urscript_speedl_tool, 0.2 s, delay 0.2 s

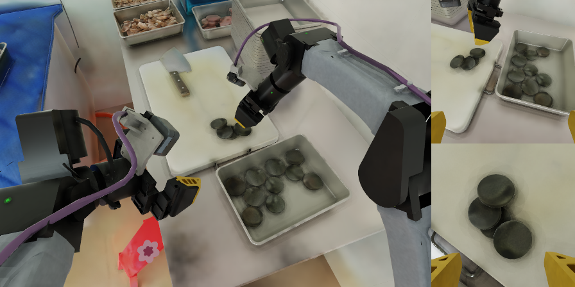R 72 490 445, -46 88 14, 52 14 84, 61. L -71 375 229, 68 48 55, 64 -2 -77, 93. Camera 593, -1 81 58, 100 1 0

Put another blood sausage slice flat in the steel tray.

speedl(in_tool([0.001, -0.001, 0.000, -0.01, 0.00, 0.00]), a=5) # right
rq_move(84) # right
speedl(in_tool([0.000, 0.000, 0.000, 0.00, 0.00, 0.00]), a=5) # left
rq_move(0) # left
